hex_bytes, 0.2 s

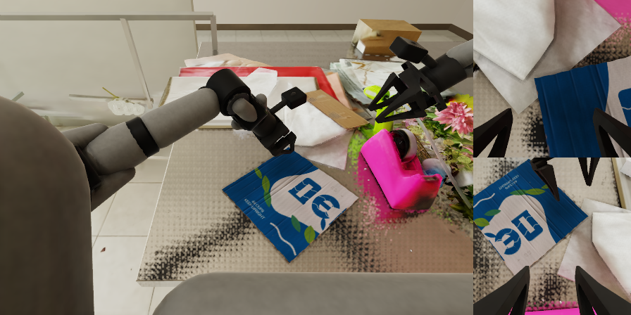R 293 283 403, -67 74 3, 5 0 100, 40. L 118 408 453, 57 77 28, 43 1 -90, 74. Base. Camera 482, 0 72 69, 100 0 0

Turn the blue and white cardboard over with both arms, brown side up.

80080080080080080088F78AA867EF75C7E88DD30F800800800
